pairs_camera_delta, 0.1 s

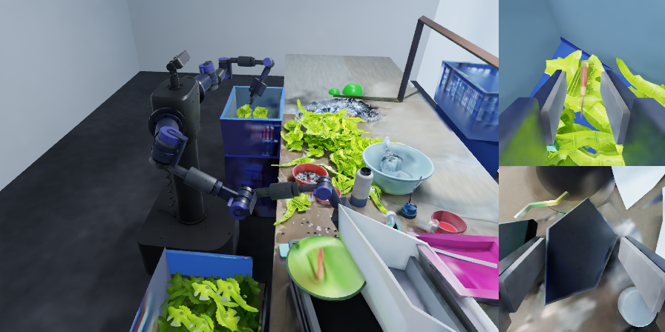R 468 318 1459, 50 81 30, -39 52 -76, 57. L 5 -473 2429, -47 83 32, -39 -52 76, 26. Camera 1135, 0 -83 -56

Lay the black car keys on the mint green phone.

R: position x=-16 y=-24 z=-21 rotation rx=-0.1 ry=-0.6 rz=-0.7 grip=-41 | L: grip=-1
